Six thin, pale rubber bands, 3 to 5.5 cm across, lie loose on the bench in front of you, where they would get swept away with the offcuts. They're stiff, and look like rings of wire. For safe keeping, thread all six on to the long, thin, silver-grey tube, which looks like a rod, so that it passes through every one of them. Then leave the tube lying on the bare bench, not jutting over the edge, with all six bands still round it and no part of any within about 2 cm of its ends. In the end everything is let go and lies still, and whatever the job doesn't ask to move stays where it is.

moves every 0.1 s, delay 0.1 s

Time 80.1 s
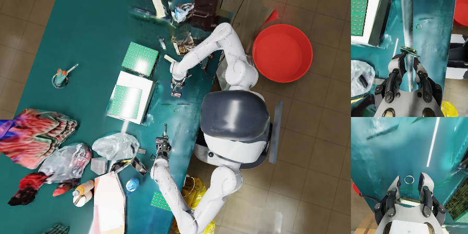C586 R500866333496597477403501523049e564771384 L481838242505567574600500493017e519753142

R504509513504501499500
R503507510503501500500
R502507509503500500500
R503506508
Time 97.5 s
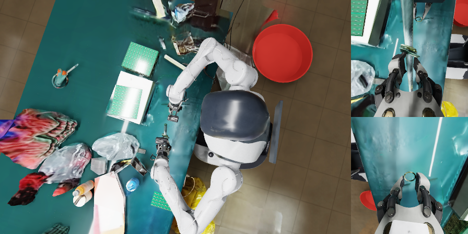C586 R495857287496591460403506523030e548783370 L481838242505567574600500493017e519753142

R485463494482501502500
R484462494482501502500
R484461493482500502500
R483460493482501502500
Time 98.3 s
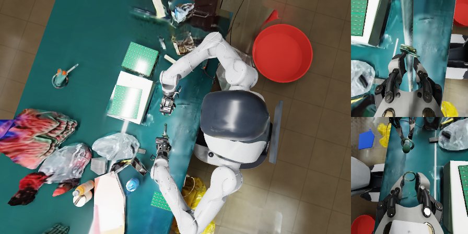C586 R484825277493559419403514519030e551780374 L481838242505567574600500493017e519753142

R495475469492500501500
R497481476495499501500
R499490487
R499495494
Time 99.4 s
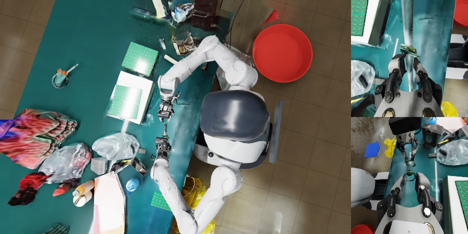C586 R482816267493550414403515517030e547782371 L481838242505567574600500493017e519753142

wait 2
R501503498
R501506496
R501507495
R500507495
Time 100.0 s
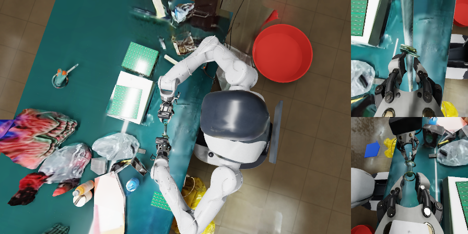C586 R482817265493550414402515516030e547783370 L481838242505567574600500493017e519753142

R500506494
R500506494
R500506495
R500506495
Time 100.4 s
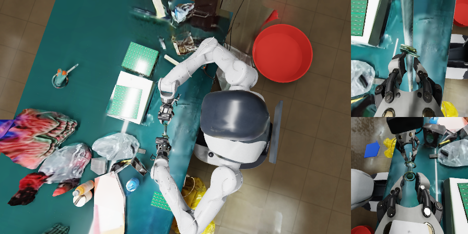C586 R482819263493550414402515516030e547784369 L481838242505567574600500493017e519753142

R500504497
R501502499
hold
hold
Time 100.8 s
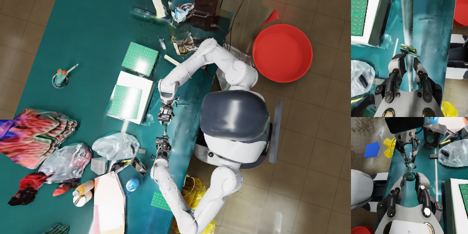C586 R482820262493550414403515516030e546785368 L481838242505567574600500493017e519753142

hold
R500505496
R499507493
R500507491
R500506493
R500505494
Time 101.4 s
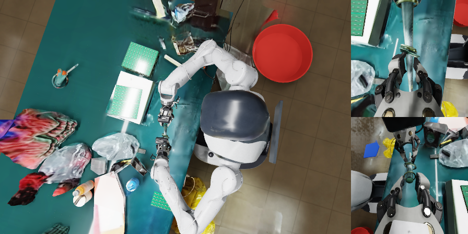C586 R482822259493550414403515517030e546786366 L481838242505567574600500493017e519753142

R500505494
R500505494
R500505494
R500503496
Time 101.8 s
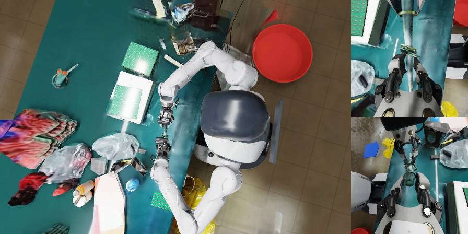C586 R482824258493550414403515517030e545787365 L481838242505567574600500493017e519753142

R500501498500500500521
R500501500500500500521
R500501500500500500514
hold
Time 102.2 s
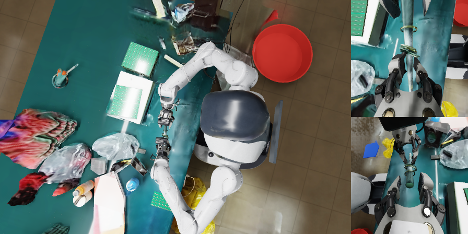C586 R482824257493550414403515517048e545787364 L481838242505567574600500493017e519753142

hold
hold
hold
hold
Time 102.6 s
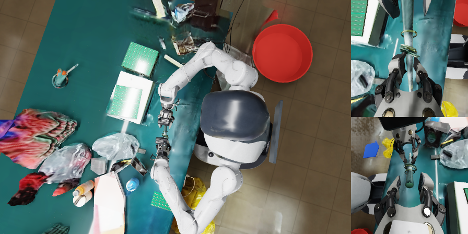C586 R482824257493550414403515517049e545787364 L481838242505567574600500493017e519753142

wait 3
R501496510
R501492520
R500488531
R500485536
R500485534
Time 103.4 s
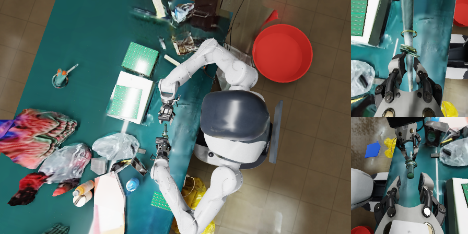C586 R483821264494550413403516516049e548784369 L481838242505567574600500493017e519753142

R500483533 L500503500498500500490
R501480532 L500506501495500500490
R501478534 L501507502495500500490
R502476533 L502511503492500501490
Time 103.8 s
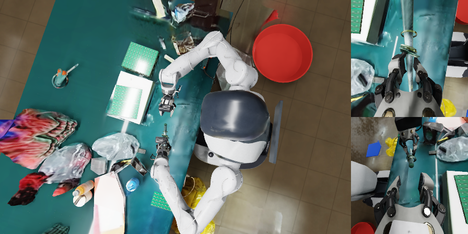C586 R484814276494550413403516516049e552778376 L481839241505570571600499493017e518754143

R502475532 L502516503488500501490
R501480525 L503512505490501501490
R500485520 L502515505488501501490
R501486517 L503522504483500501490
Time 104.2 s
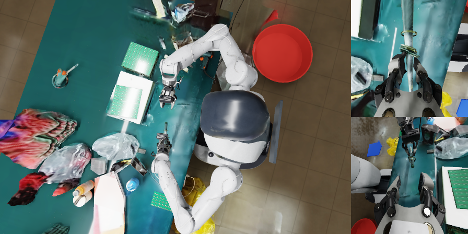C586 R485806287494550413403516516049e557771382 L481846242504580559600500493017e515756146

R500490512 L504524506482501501490
R499496506 L504524506482501501490
R500499501 L502526505482500502490
R499498501 L503527505483501502490e486521531
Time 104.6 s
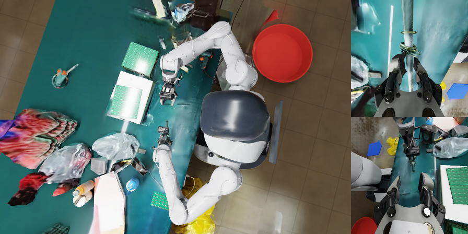C586 R486803290493550414403515516049e558768384 L482856243502593536600500494017e508760155

L503526504487501500490e492521526
L502523504493500500490
L500519501495500501490
L502517500496500500490
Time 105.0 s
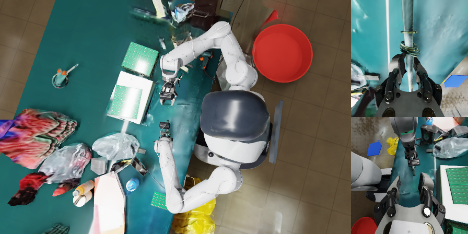C586 R486803290493550414403515516049e558768384 L482865244501598520600500493017e504767164

L502514500
L501511499
L501509500
L501508500
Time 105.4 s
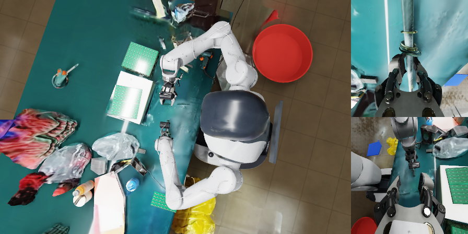C586 R485803290493550414403515516049e558768384 L482870244502598518600500493017e503769167

L501507500
L501507500
L501507501
Re500495502 L501505500499500500529
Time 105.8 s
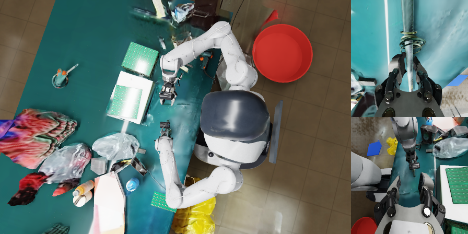C586 R485803290493550414403515517049e558768384 L482873244501598518600500494017e503770168

Re500495502 L502503500499500500529
L501501500500500500524
L501501499500500500507
hold
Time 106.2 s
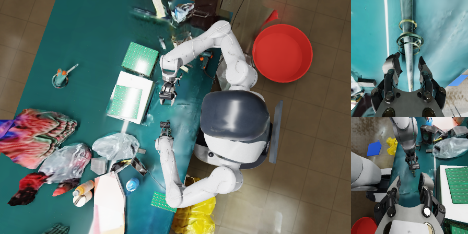C586 R485802290493550414403515517049e558767384 L483873244501598518600500494044e503771169

hold
hold
hold
hold
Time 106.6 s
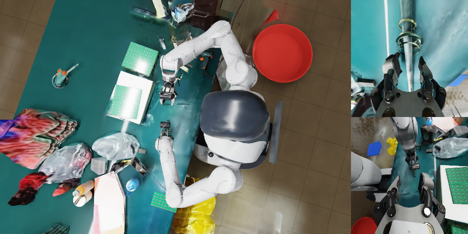C586 R485803290493550414403515516049e558767384 L483874244501598517600500494045e503771168

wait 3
L500492500
L500484500
L498474501
L497469501
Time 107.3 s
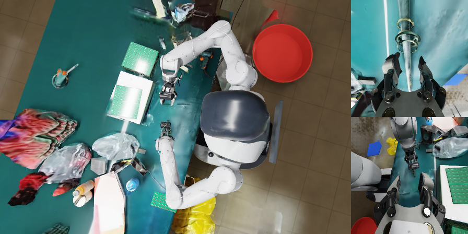C586 R485803290493550414403515517049e558767384 L484870244502599517600499493045e503769167

L497462502
L497457502
L496454502
L496455501e502489489
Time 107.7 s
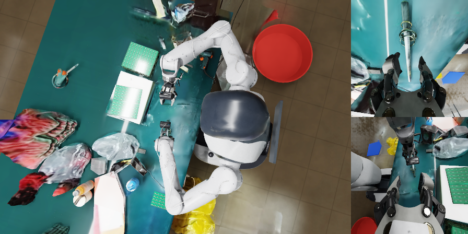C586 R485803290493550414403515517049e558767384 L484855244502599517600499494045e503763163

L496466501e503494492
L498476502
L500488501
L498494501
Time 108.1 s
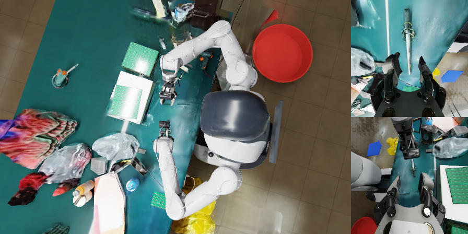C586 R485803290493550414403515517050e558767384 L483843244502598517600499494045e503760160

L499498500
L499499500
L499499500
L498498500
L499499500
L499499500
hold
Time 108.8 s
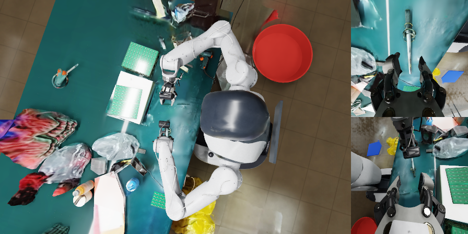C586 R485803290493550414403515517050e558767384 L483842244501598518600500494045e503760160

hold
hold
hold
hold
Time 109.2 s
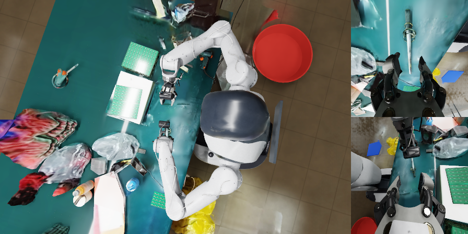C586 R485803290493550414403515517050e558767384 L483842244501598517600500494045e503760160

hold
hold
hold
hold
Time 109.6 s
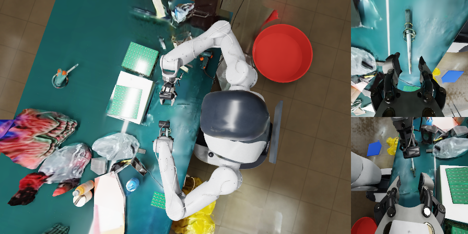C586 R485803290493550414403515517050e558767384 L483842244501598518600500494045e503760160

hold
hold
hold
hold
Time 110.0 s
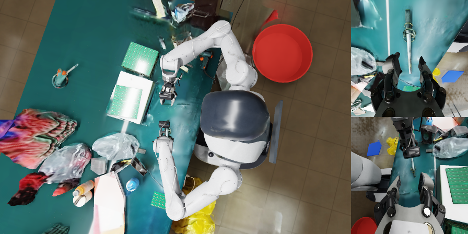C586 R485803290493550414403515517050e558767384 L483842244501598517600500494045e503760160

done
